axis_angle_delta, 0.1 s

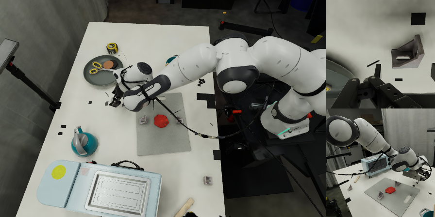R 823 -223 44, 60 -8 -80, 12 99 -1, 75. Camera 585 343 930, -4 -48 -88, -100 8 0

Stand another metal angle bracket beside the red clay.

position: 0.1 0.1 -1.8; rotation: 0.54 0.66 0.52 1.2; gripper: 7.5
